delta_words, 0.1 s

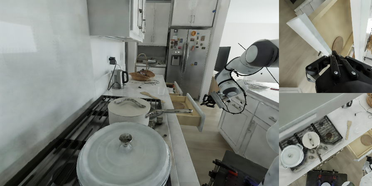R 572 460 992, -49 71 51, -47 -71 52, 0. Camera 426, 1 35 94, 100 -3 0

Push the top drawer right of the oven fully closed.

R right 33 down 32 near 7 tipaway 2 ccw 4 tipleft 2 open 1
